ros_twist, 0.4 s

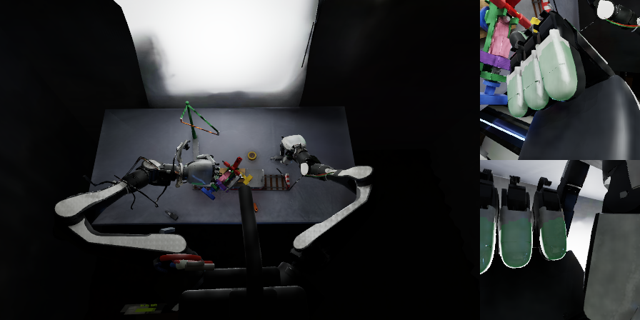R 487 -206 21, -1 64 -77, -100 -1 1, 16, tips 31 87 67, 35 47 73, 15 70 -3, 30 67 -19, 44 66 -31. L 362 129 189, 63 -15 -77, -18 -98 4, 84, tips 3 -131 86, 3 -22 91, 16 -80 19, 36 -79 13, 54 -79 7. Camera -132 25 1203, 46 -3 -89, -1 -100 2

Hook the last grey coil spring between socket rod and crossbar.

right_twist: {linear: {x: 0.002, y: -0.001, z: 0.016}, angular: {x: 0.00, y: -0.01, z: 0.00}}
right_gripper: {position: 0.000}
right_thumb: {thumb_x: 0.000, thumb_y: 0.000, thumb_z: 0.000}
right_index: {index_x: 0.000, index_y: 0.000, index_z: 0.000}
right_middle: {middle_x: 0.000, middle_y: 0.000, middle_z: 0.000}
right_ring: {ring_x: 0.000, ring_y: 0.000, ring_z: 0.000}
right_little: {little_x: 0.000, little_y: 0.000, little_z: 0.000}
left_twist: {linear: {x: 0.000, y: 0.000, z: 0.000}, angular: {x: 0.00, y: 0.00, z: 0.00}}
left_gripper: {position: 0.089}
left_thumb: {thumb_x: 0.000, thumb_y: 0.000, thumb_z: 0.000}
left_index: {index_x: 0.000, index_y: 0.000, index_z: 0.000}
left_middle: {middle_x: 0.000, middle_y: 0.000, middle_z: 0.000}
left_ring: {ring_x: 0.000, ring_y: 0.000, ring_z: 0.000}
left_little: {little_x: 0.000, little_y: 0.000, little_z: 0.000}
